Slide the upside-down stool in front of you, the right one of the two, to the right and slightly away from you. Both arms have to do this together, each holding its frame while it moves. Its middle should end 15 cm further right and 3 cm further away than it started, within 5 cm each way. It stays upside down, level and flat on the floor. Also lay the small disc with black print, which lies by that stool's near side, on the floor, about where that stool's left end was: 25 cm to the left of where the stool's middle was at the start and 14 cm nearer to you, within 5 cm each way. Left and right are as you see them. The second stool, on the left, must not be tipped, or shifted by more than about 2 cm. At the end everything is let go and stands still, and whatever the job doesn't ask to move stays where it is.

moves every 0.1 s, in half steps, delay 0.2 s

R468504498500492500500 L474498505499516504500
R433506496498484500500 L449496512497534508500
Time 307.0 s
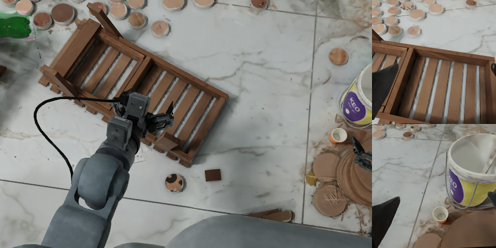C573 R613743315491558581600503509101e606678167 L484741340526557578595501467101e433689196

R396510493498476500493 L414494525498542514493
R380510493498472498493 L412492525496546515493
R372510492498470500491 L408494526496548515491e366424591
R372506494498470500494 L408494526496548515495e383420595
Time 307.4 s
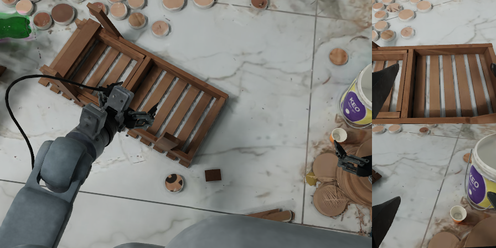C573 R599745314482559578598502521098e607677168 L475741342542560568583504445098e416683205

R376508495498470500492 L406500524496548517493
R374508496498468500494 L407498526496548515495
R376508495498470500492 L406506524496548515493
R374508494498470500495 L406512524496546515495
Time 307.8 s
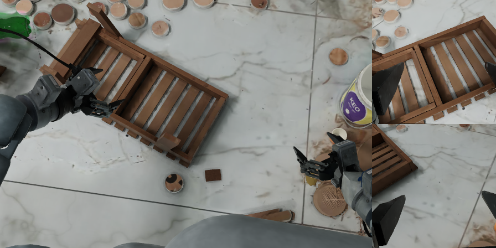C573 R574747312466561572591503541089e609679171 L459739345558566547557509418090e394669224

R372508494498470500493 L419538514494546515493
R374508494498470500495 L433556509494548515495
R374510494498470500492 L469574496494548515493
R376512493498470500494 L499578492496546513495
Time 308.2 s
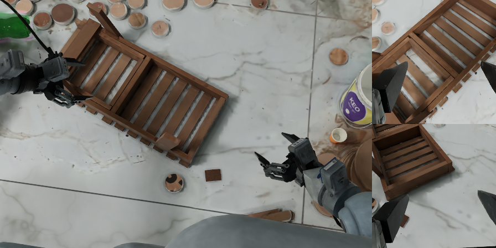C573 R549749311452562562581503559082e610683179 L444743347564573522522510403082e390662244

R376512495498472500492 L526578483494548513493
R378512495498472498495 L532574482494548513495e547518585
R378514495498470500493e482532579 L538566483495548511493e549510583
R381518499498470500495e478530583 L531570478494548513495
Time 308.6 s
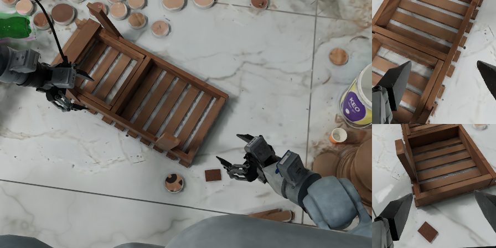C573 R524752309441563550567504574073e607690191 L444759344560580497486507401074e399669260

R410524505498478498494 L530562482496542513494
R433526509498484498500 L529554486495536511500
R471520508500492498500 L511530493497520506500e525494539
R490508503 L504510499e502488518
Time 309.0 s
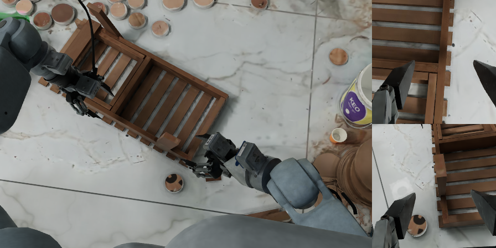C573 R503755309433564537552505585067e603695204 L451772340549584477455502411067e409672274

L488500500
L496500501
hold
hold
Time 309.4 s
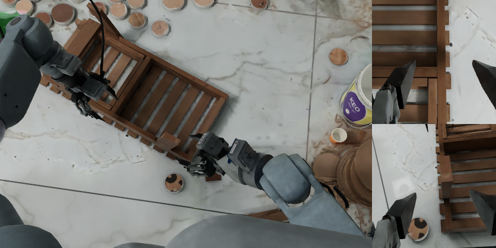C573 R500757309432564536551505586066e601696208 L453774339546585473450500414066e412671278

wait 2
R487518512 L515520492
R472536522 L530542486
R465544523498500500487 L539554477500502498487
R466544518498500500487 L533556476498502500487e519510508
R472536516500500500484 L522548479498500500484e513504510
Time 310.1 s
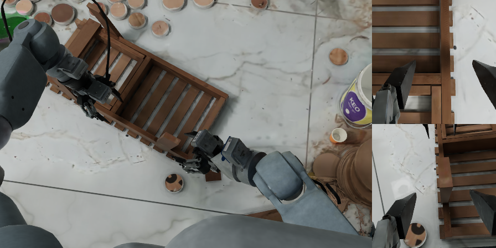C573 R497761312432564536550505586064e598698210 L457779338546585474449501414064e414673279

R477530513500500500490 L516538484498500500491
R483522510498500500490 L511528491500500500490
R485518510498500498494 L511524493500500500494
R491510505500500498460e502500516 L505514493500500500460
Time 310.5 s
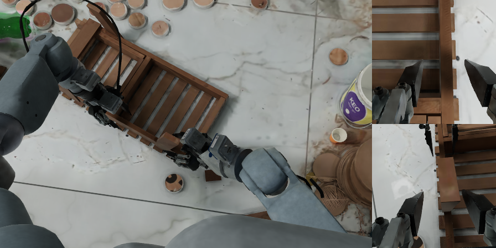C573 R491767315432564536550505586047e592700215 L461788335546585473449501414047e417675280

R496504502500500500460e507498511 L501506494500500500460
R502502500500500500468 L499502496500500500468
R499502494498500500486 L500500502500500500487
R499502494498500500486 L500500502500500500488
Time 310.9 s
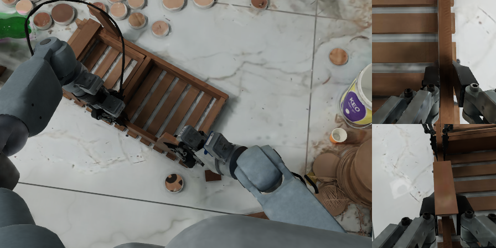C573 R490768317433564536551505586015e591700217 L462790334546585473449500414014e418676280

R499502494498498500486 L500500502500500500488
R499502494 L500500502500500500488
R499502494
R499502492
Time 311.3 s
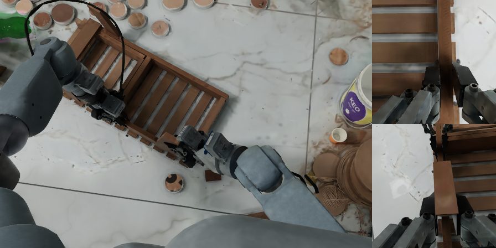C573 R490768317433564536551504586015e591700217 L462790334546585473449500414013e419676280

R499502492
R499502492
R499502492
R499502492
R499502492
R499502492
R499502492
R499502494
R499502492
R499502492
R499502492
R503500494498498502507 L506498501500498500507
R509498495 L512496500
R520498497 L520496501502496500500
R526498501498496500500 L525496503
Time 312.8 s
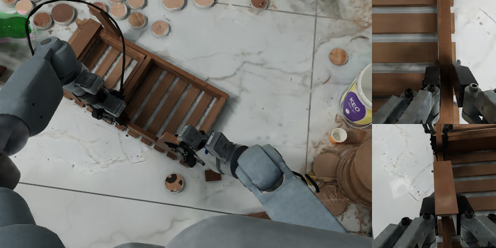C573 R490768317433564536550504586015e592700218 L463790334546585473449500414013e419676280

R532500502498494500500e532488514 L533496504502496500500
R537500505500494500500 L535498506500494500500
R537500505500494500500 L537498505500494498500
R535500504500494500500 L537498505502494498500e498498502
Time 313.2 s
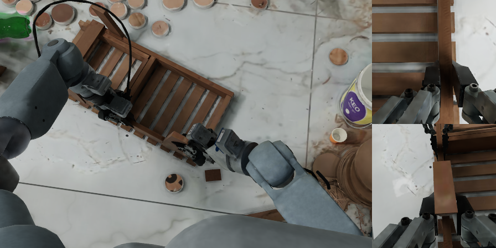C573 R496768318431564534548505588015e597698219 L467790333546585474451500413013e418676279

R537502505 L539496503502494498500e496496501
R537500505498494500500 L537496503500496500500
R537500505498494500500 L539496505500494500500
R539502507500496500500 L541496505502494498500
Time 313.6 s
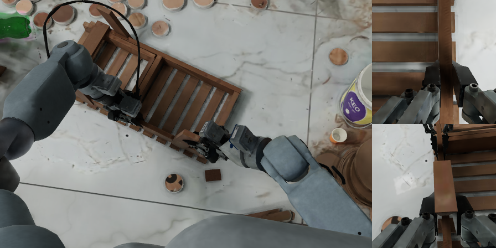C573 R502768319430564532545505589015e601696221 L473790334547585476455500411013e418676279

R537502505500496500500 L541496503502494498500
R537502505498494500500 L541496503
R539500507 L543496505502494498500
R539502507498496500500 L543496505502494498500
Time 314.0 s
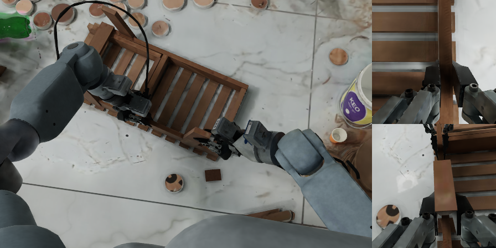C573 R510768320429564528541505591015e606694223 L480790334548585478459499409013e420677278

R537502505500494500500 L543496503500494498500
R537502505500494500500 L543496503
R537502505498494500500 L543496503502496498500
R537502507 L543496503502494498500
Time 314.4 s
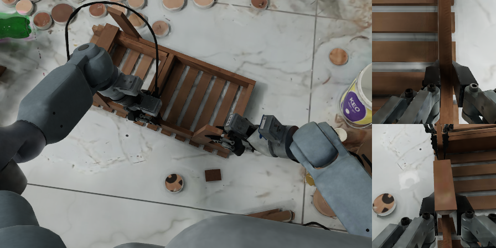C573 R517768322428564526537505593015e609692225 L487790335548585480462499407013e421679278

R539502507498496500500 L543496503502494498500
R537502505500494500500 L543496503500494498500
R539502507 L543496503
R537502507500496500500 L543496503502494498500
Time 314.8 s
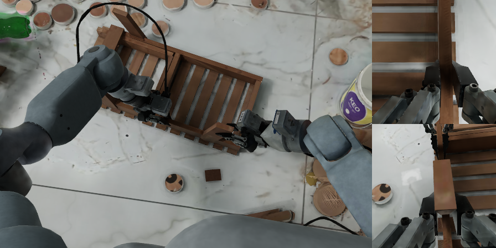C573 R524768323427564523533505594016e612690228 L493790335549585482466500406013e423680278

R539502507498494500500 L543496503502494498500
R539502505498494500500 L543496503500496498500
R539502507498496500500 L543496503500496498500
R537502507500496500500 L543496505502494498500
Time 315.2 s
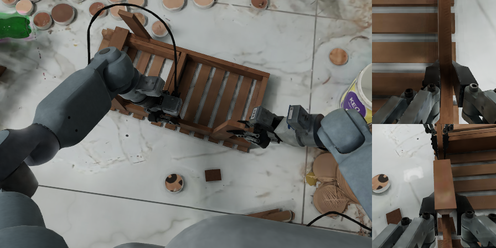C573 R531768325426564520530505595016e614688230 L500790335550585484469500405013e425682278

R531502506 L535496504
R523502503498496500500 L529496502500496498500
R512502500498498500524 L518496502500498498524
R506502499500500500523 L510496501500500498524
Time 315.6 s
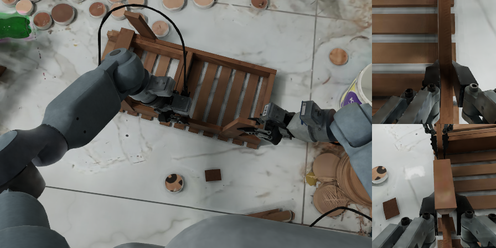C573 R538768326425564518527505596015e616686232 L506790336550585486472500404013e428683278

R500502498500500500518 L504498501500500498518
R500500498500500500505 L502498500500500500505
hold
hold
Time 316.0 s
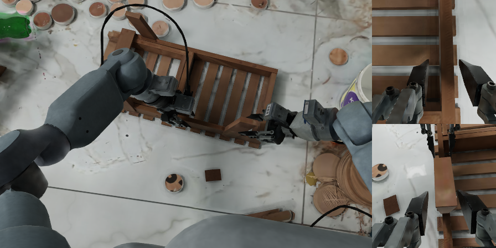C573 R539768326425564517526505596037e616686233 L508790336551585486473500404035e429683278

hold
hold
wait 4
R528476495500500500518 L480468504500498500505
R553454489500500500518 L461436509500498500505
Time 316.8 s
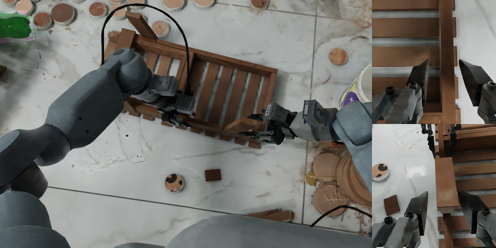C573 R539768326425564517526505596037e617685232 L508789336551585486473500404036e427683278

R560418482500500500535 L452436470502496502520
R543392470500500500526 L458454421503496506518
R514398470502498500517 L468484371501496506529
R495414474504498501505 L479494366503496506520
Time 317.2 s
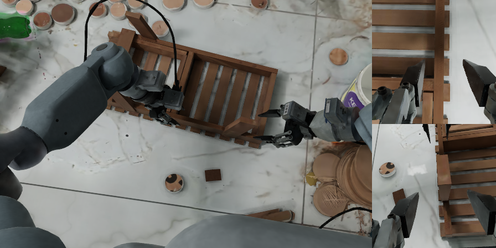C573 R548757323426565517527507596066e624681228 L499780333549586488476500403049e417679273

R486452484 L480508359501496506517
R495484495 L479514364501496506508
L480516388501496506500
L484516409501498504500
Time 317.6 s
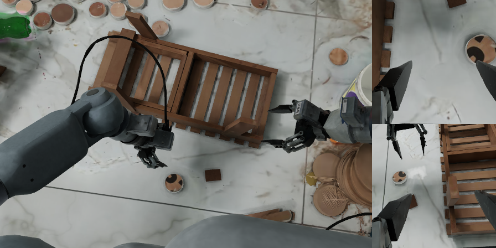C573 R549743319425564517527505596077e630675222 L492781308544589492481501402075e402674257

L496508454
L499504480
hold
hold
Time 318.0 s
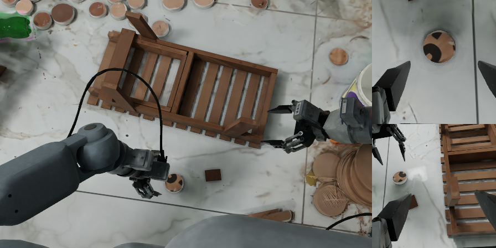C573 R549743319425564517526505596077e630675222 L489784293542590492482500402078e396671249

hold
L510522503
L519544504
L520550501
L514544502
L512534500498498502495
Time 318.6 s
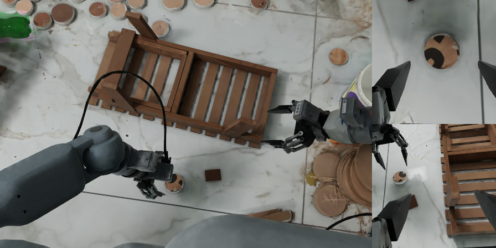C573 R549743319425564517526505596077e630675222 L491789294542590493482501402078e399674249

L512528498498498500495
L508520501
L504516501
L504508501500502500460
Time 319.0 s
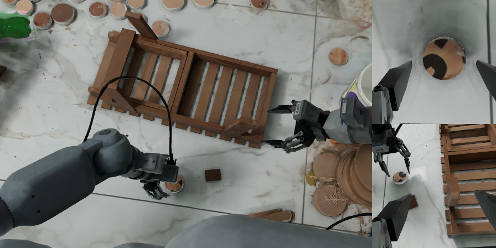C573 R549743319425564517526505596077e630675222 L494795294542590492483500401074e403678250

L504504501500502500460
L502500502500500500460
L502500500500500500460
L502500500500500500460
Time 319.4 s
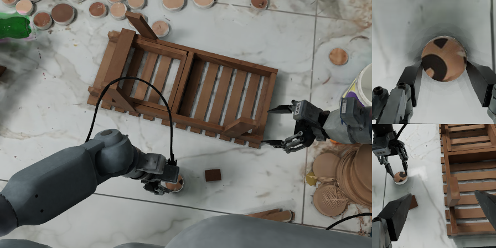C573 R549743319425564517526505596077e630675222 L494797294542591492483500402049e405679250

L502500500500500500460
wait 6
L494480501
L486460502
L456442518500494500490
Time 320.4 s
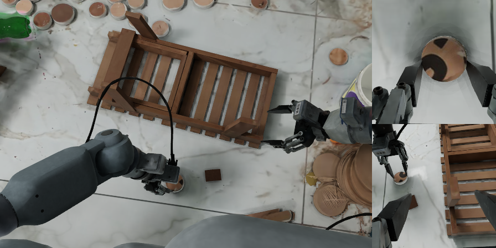C573 R549743319425564517526505596077e630675222 L494796294542591492483500402049e404678250

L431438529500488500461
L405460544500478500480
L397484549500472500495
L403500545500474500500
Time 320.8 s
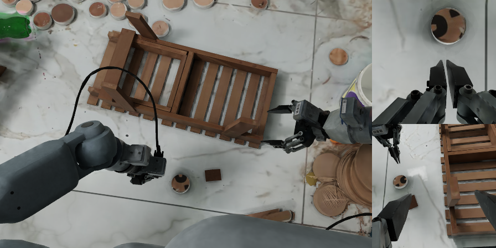C573 R549743319425564517526505596077e630675222 L484786298542591495489500401003e397671249

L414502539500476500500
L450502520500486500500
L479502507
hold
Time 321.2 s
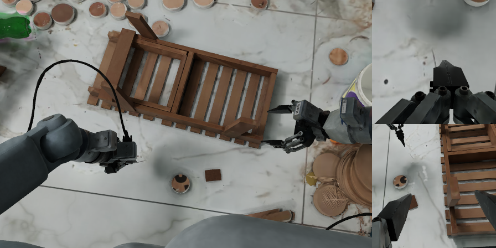C573 R549743319425564517526505596077e630675222 L469785306543590502505500400000e391664246

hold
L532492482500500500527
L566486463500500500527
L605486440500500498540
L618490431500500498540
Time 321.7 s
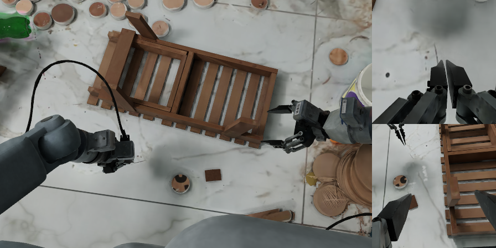C573 R549743319425564517526505596077e630675222 L469785306541591503507500400012e391665245

L607494436500500498540
L585498451500500498533
L543500474500500498519
L515500490498500498508
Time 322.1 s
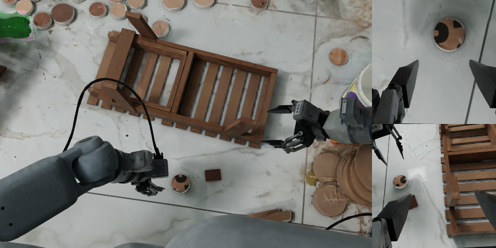C573 R549743319425564517526505596077e630675222 L490783294542591504508501400065e395671242

hold
hold
hold
hold
